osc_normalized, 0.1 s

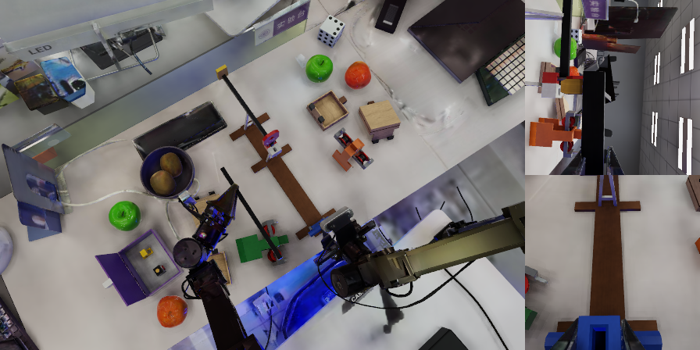R 248 -37 116, 78 -8 -62, -11 -99 0, 24. L 450 92 189, 38 -92 -3, 6 -1 100, 14. Camera 277 158 1062, 17 -16 -97, -63 -77 1

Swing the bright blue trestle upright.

[0.000, 0.000, 0.000, 0.000, 0.000, 0.000, 0.57, -0.016, -0.055, -0.008, 0.000, 0.000, -0.013, 1.00]
